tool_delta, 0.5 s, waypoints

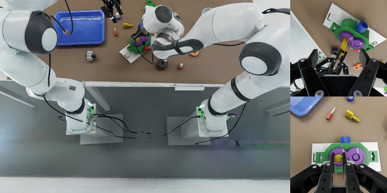R -32 864 654, -34 87 37, 75 1 66, 17. L -134 787 702, 39 84 -38, 34 25 91, 76. Camera 1001, 1 95 31, 100 -1 0

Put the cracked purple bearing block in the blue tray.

R505499496500501500483 L480522527522508548499
